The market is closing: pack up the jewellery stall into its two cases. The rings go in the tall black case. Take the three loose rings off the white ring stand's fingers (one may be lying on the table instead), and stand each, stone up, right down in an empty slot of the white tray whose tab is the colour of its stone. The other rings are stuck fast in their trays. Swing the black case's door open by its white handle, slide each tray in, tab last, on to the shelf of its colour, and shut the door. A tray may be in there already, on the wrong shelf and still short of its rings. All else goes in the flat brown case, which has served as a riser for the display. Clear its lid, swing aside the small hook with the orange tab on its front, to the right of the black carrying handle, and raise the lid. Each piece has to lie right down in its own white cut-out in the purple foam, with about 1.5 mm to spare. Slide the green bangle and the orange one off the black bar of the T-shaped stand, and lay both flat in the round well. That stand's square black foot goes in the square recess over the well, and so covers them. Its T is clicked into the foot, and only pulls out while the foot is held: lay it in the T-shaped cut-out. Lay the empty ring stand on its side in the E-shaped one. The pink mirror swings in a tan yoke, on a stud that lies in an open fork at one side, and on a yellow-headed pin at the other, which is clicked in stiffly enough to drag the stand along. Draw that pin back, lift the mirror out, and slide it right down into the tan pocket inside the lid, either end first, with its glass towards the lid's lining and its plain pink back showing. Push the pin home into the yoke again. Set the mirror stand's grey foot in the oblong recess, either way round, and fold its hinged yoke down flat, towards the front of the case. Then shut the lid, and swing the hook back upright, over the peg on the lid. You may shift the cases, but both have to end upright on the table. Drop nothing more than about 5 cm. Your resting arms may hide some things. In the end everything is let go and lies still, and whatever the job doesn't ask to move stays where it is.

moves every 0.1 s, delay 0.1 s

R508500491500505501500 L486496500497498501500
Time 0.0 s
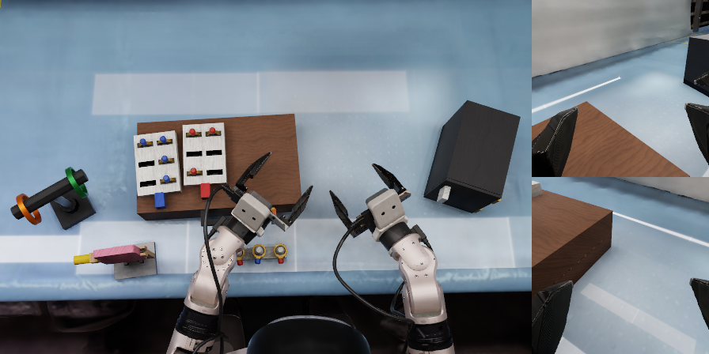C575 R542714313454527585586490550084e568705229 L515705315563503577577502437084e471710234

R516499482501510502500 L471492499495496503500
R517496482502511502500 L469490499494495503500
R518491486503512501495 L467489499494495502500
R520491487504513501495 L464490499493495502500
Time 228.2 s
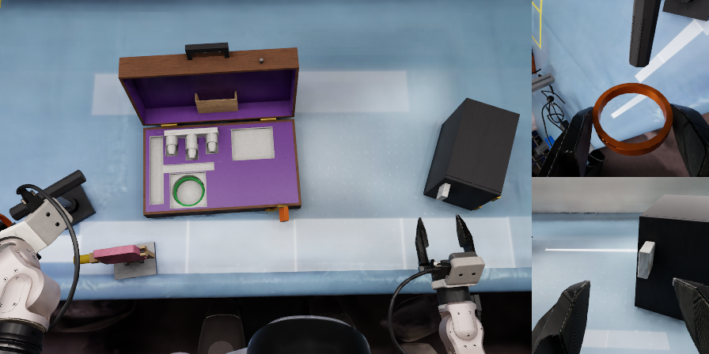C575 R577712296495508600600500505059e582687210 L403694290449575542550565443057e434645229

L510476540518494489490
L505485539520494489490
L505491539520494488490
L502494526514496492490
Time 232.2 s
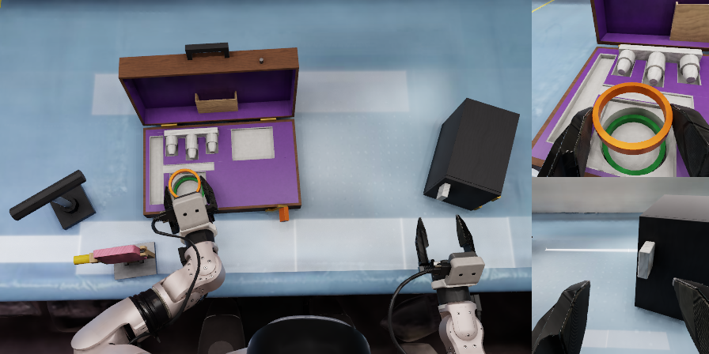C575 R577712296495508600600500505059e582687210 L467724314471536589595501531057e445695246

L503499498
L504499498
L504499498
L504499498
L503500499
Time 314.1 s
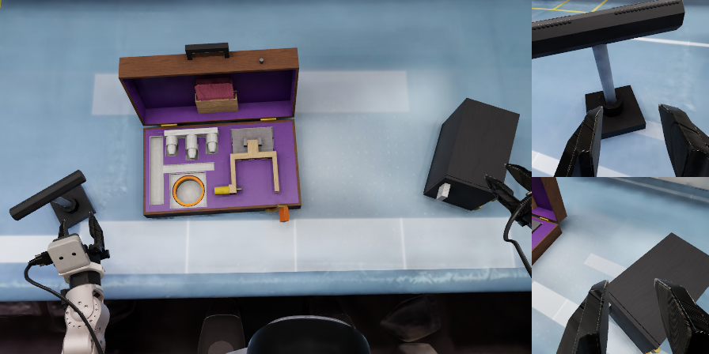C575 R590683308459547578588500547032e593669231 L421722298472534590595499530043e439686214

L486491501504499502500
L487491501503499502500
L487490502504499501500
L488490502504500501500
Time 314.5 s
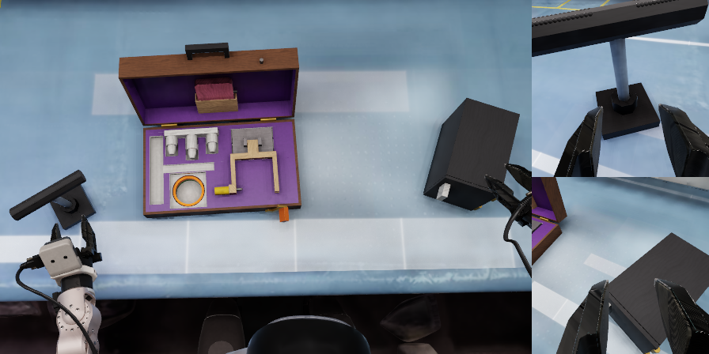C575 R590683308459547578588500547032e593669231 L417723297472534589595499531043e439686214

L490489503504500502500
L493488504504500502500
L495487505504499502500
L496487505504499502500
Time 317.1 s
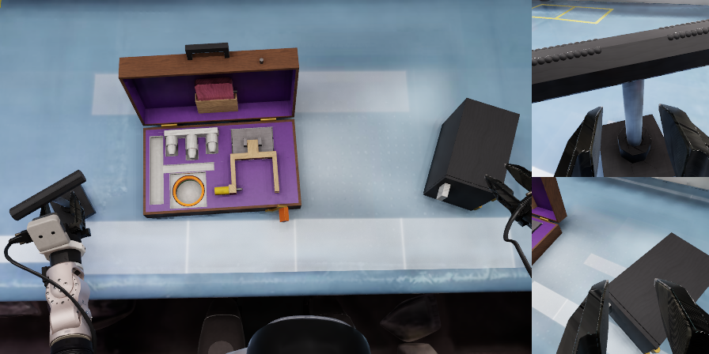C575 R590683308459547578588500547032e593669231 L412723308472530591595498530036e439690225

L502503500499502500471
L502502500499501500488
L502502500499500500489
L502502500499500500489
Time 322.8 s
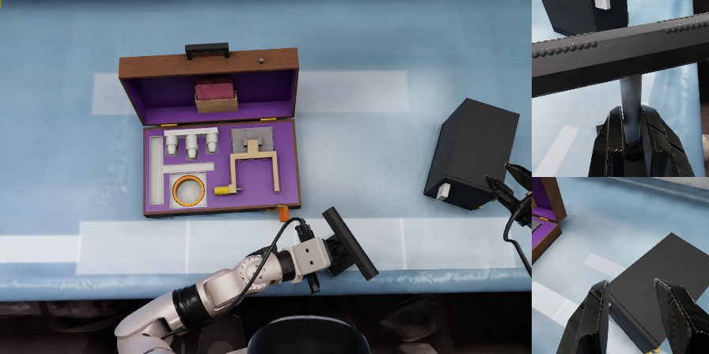C575 R590683308459547578588500547032e593669231 L540722284589536528530500405013e458703250

L514490500502504496490
L511490500502503495490
L509490500502502495490
L507490500502501496490
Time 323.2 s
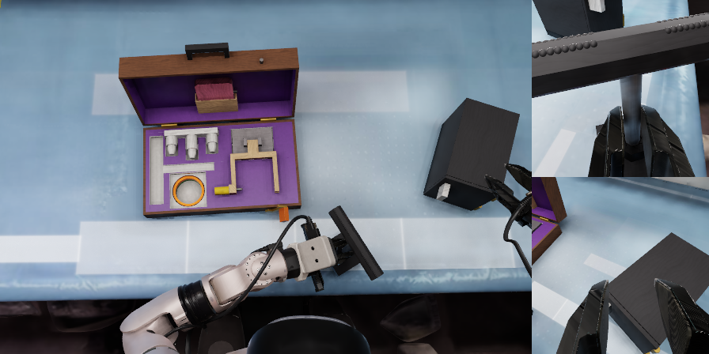C575 R590683308459547578588500547032e593669231 L543722285590536526528500404013e460703251

L507490499502501496490
L507490499502501496490
L507490499502501496490
L505490500502501497490
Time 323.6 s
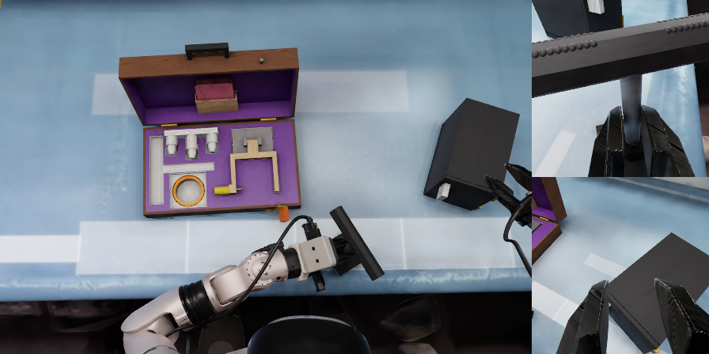C575 R590683308459547578589500547032e593669231 L543722284590535526527500404013e460703251

L504492500
L503494500
L502496500
L501497500
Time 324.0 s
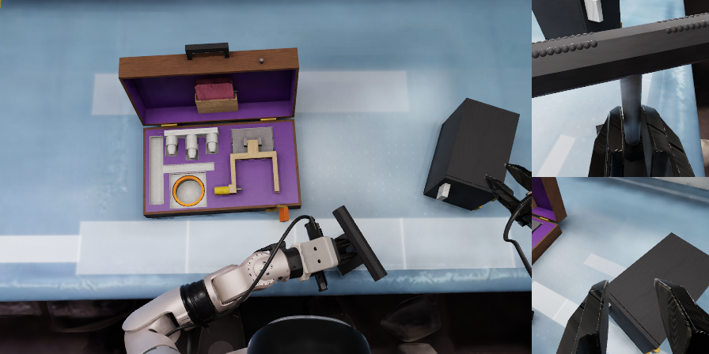C575 R590683308459547578588500547032e593669231 L544721284591533525527501404013e460703251

hold
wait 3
L500504501500498500490
L500507501500496500490
L500507501500497500490
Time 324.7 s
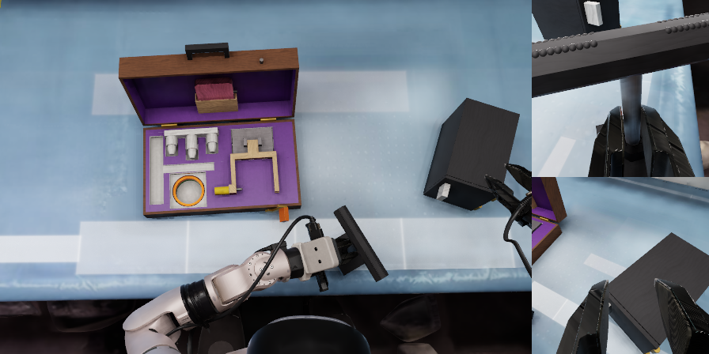C575 R590683308459547578589500547032e593669231 L545720284591532526527501404013e461703251

L498509500
L499509500
L499511499
L499512499
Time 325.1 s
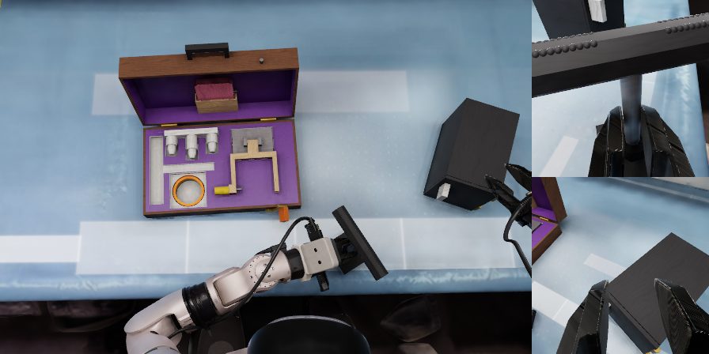C575 R590683308459547578589500547032e593669231 L545722285591532528529501404013e461704250

L499509498499500500534
L499507498499500501534
L498508498499500502526
L497510498498499503507
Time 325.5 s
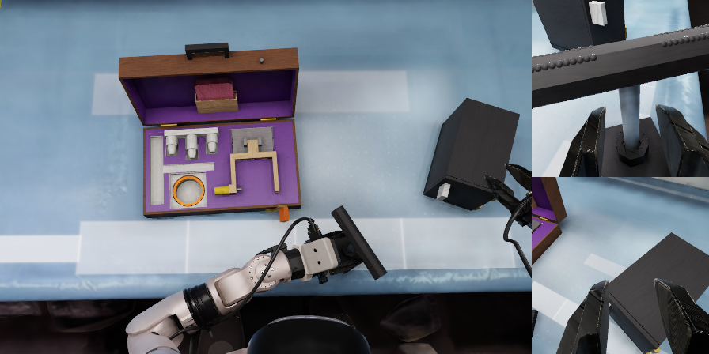C575 R590683308459547578589500547032e593669231 L545722285591529529529502404041e461704250

L497510498498499503500
L497510498498500503500
L498508498498500503500
L498506500
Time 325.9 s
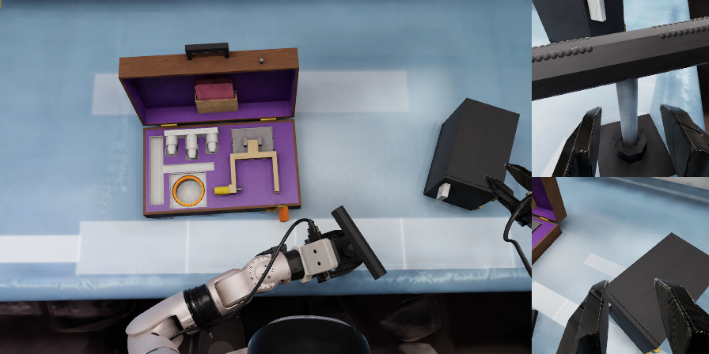C575 R590683308459547578589500547032e593669231 L545723285591530528529501404045e461704250

L499503500
hold
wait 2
R491510494501495501500 L487493496
R482520489502489502500 L475486492
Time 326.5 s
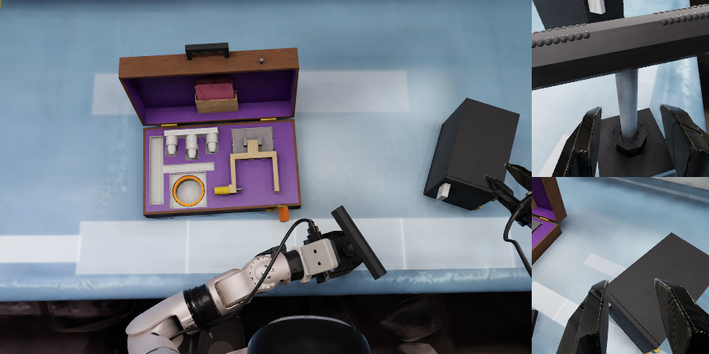C575 R590684307459547578588501547032e593669231 L544724284590532528529501404045e461704249

R484516491502490502500 L479485493
R484514492502490501500 L479483497501499497500
R481518490501490501500 L472484500501497497500
R484516491501492501500 L476486501501497498500
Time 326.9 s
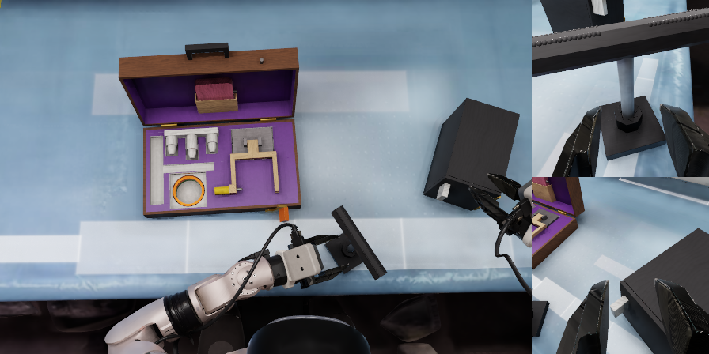C575 R585689304449545574583502556032e593673229 L536721282590533529530501405045e454701246

R482517490502490501500 L476487506502495497500
R480520489502488501500 L472491511502492496500
R476526486502486502506 L462494515503489496500
R474527485502485501506 L461491516504489496500
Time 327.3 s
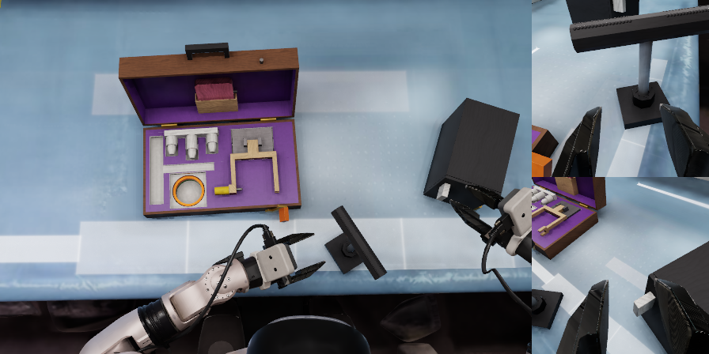C575 R579696301440542568576502565033e591678227 L525719284588531536537501407045e446698241

R482519489501490501500 L474492513503493497500
R482519489501490501500 L473494513503492497500
R481521487501489501500 L468494514502491497500
R484518490500492502500 L473496511502492498500
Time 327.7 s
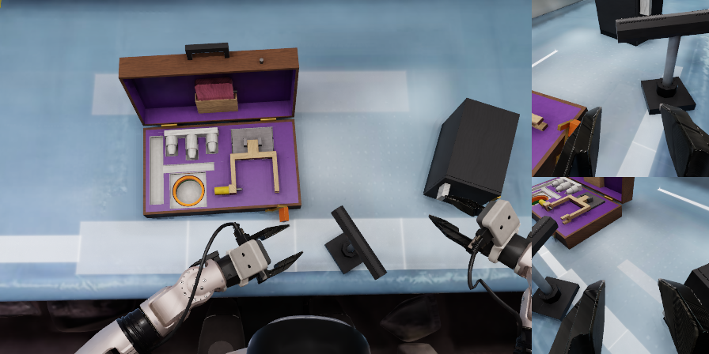C575 R572702297431539561567501575037e590682226 L515717287585527545546502411045e442694236

R483518490501491501507 L471494514503492498500
R480520488501489502507 L467495514503491497500
R475526485501486502508 L458496517503489498500
R474528484501485502500 L457494518503488497500
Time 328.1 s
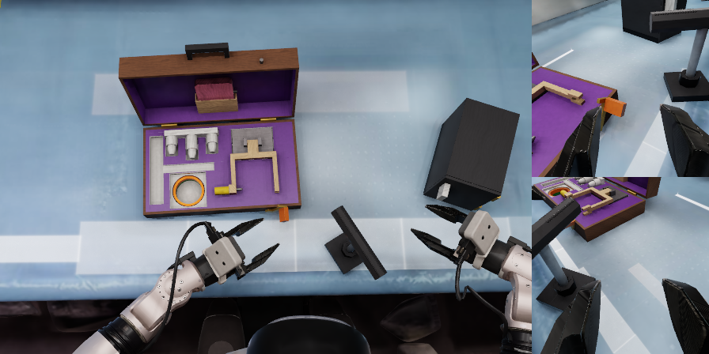C575 R566709294424537553558501582044e588686226 L505717291581525553554502416045e439691232

R473528483501485502500 L457494518503488497500
R474529483501485503500 L456495517503488497500
R474528483501485503500 L455494518504488498500
R474528483501486502500 L454495518504488498500
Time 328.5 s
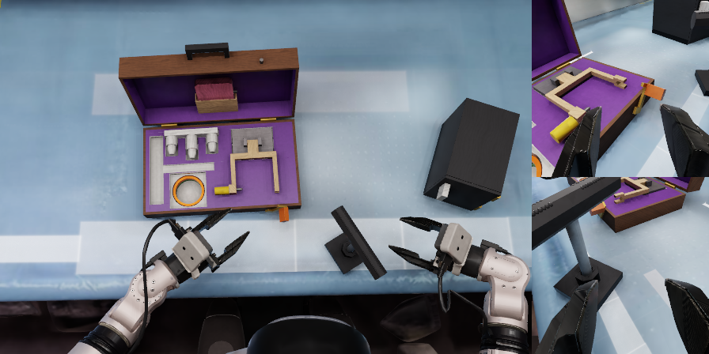C575 R558718289415534541544501590047e584692228 L491716296574521563565502424045e437688229

R473529481501485502500e492510509 L454494518503488498500
R472530481501484502500e491509512 L453495517503488498500e496493499
R480521486501488502500 L466496512502491500500
R488510491500494502500 L465496512502491500500
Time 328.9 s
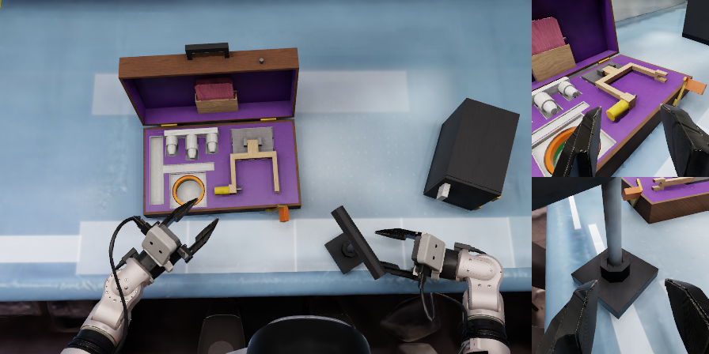C575 R550727285409532528529499596047e581695231 L478715301567517573574501432045e436686228

R494503494 L463496512502490499500
R494501496 L468497511502492499500
R495501497 L466496512503491499500
R496501497e504495501 L462496513503490499500
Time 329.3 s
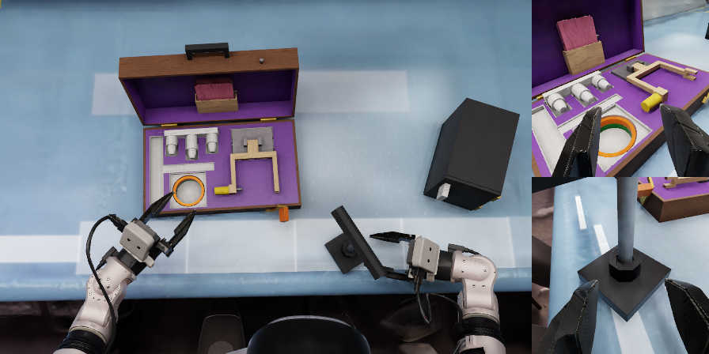C575 R549728284409532525526499597047e581696232 L468715303561515578579501438045e436686228

R497501498e505494502 L454495515503488499500
R498499499 L452495516503487499500
R498499501 L454495515503487498500
L458495513503488499500
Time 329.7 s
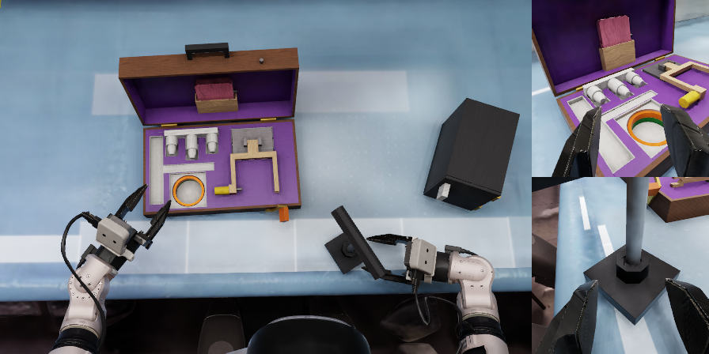C575 R548729283408531523524500597047e582695232 L456715308552512585585500448045e436687229

L464495510502491499500
L469495508502492500500
L473495507501493500500
L477496506501494500500
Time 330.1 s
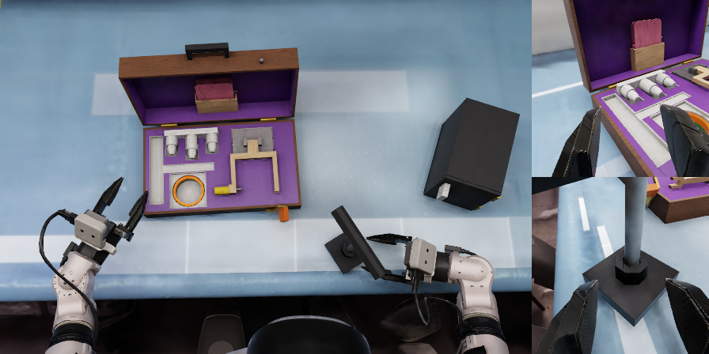C575 R548728283408531524525500597047e582695232 L447714311545510589589500455045e437688231

Re505494503 L480496506501495500500
Re505494503 L482496505501495500500
L483497504501495500500
L484497503501495500500
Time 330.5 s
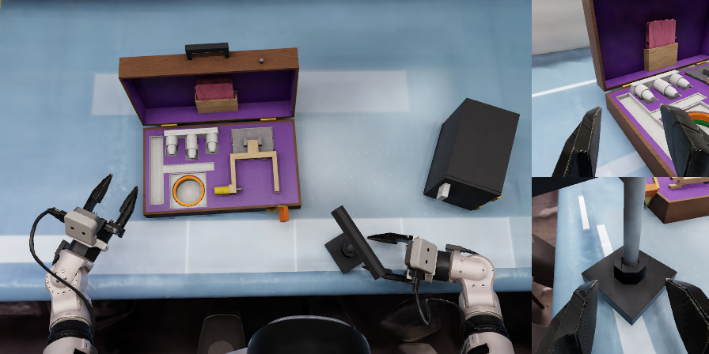C575 R548728283408531523524499597047e583693233 L443714312541510591591499458045e437689232

L483496504502495500500
L485496503501496500500
L488496502501497500500
L491496501
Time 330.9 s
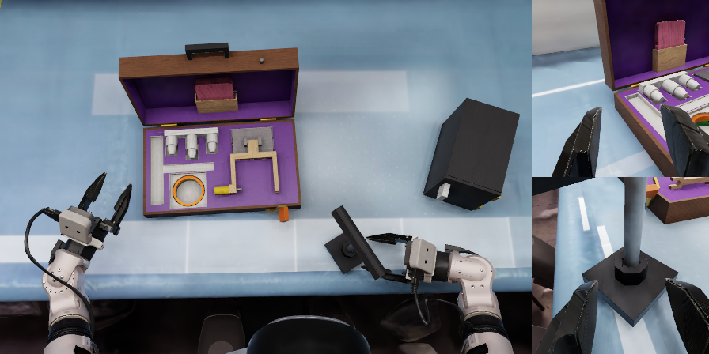C575 R548728283408531524525500597047e583693233 L440714313539509592592498461045e438689233

L492496502
L492496502
L492496501
L494497500
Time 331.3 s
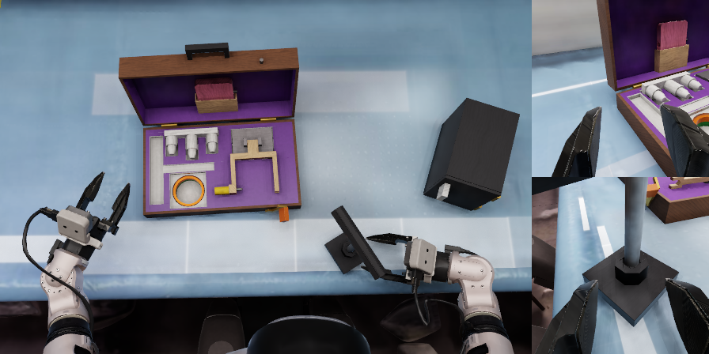C575 R548728283408531524525500597047e583693233 L439714314538509592592498462045e438689233

L496497500
L497499500
hold
hold
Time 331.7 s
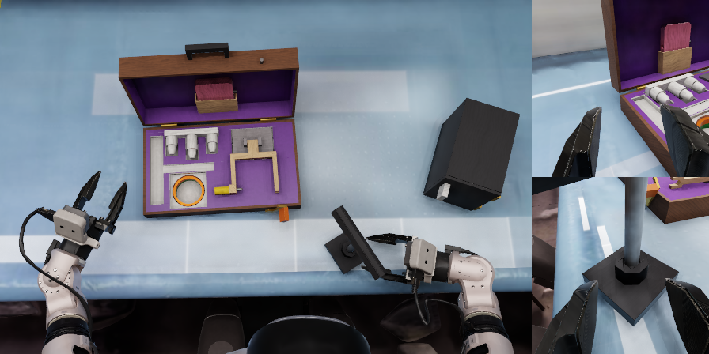C575 R548728283408531524525500597047e583693233 L438713314537508592593499463045e438689233

hold
hold
R494502502
R488504503
R485505503
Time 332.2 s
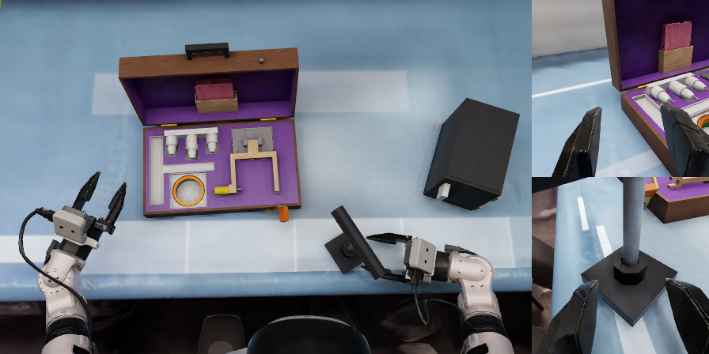C575 R547728283408531525526499597047e583693233 L438713314537508592593499463045e438689233

R485506502
R489504501499498500500
R489504500
R490504500
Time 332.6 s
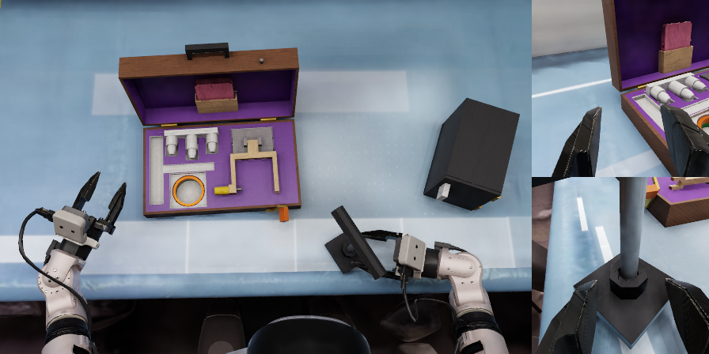C575 R544730285408531524525499597047e582694234 L438713314537508592593499463045e438689233

R489504500
R489504501
R490503500
R493502500500499500460
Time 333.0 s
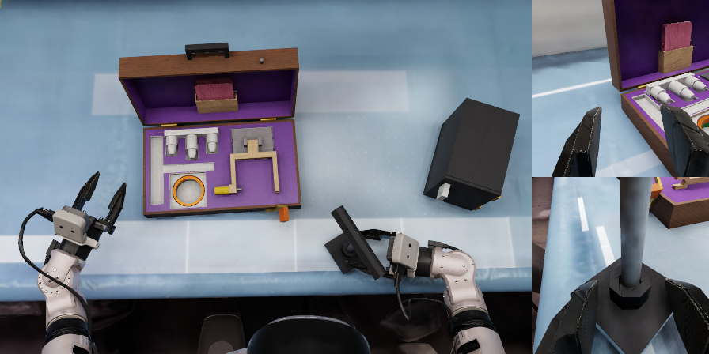C575 R541731285408531524525500597047e581695235 L438713314537508592593499463045e438689233

R496502499500499500460
R497501499500499500466
R497501499500499500473
R497501499500499500473
